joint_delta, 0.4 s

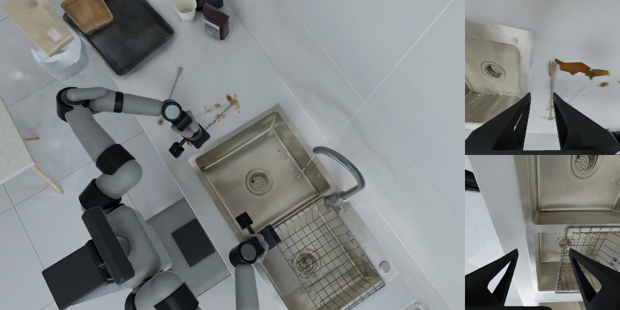R joints -54 72 -74 -141 -7 58 -57, 313 -178 253, 2 0 -100, 100 1 2, 89. L joints -18 91 -29 -135 -51 -37 -54, 342 265 223, 17 3 -99, -20 98 -1, 38. Camera 223 -163 1567, 14 22 -97, 85 -53 0

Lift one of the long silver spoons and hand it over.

R498496502502500501497500 L521517505526467526544498
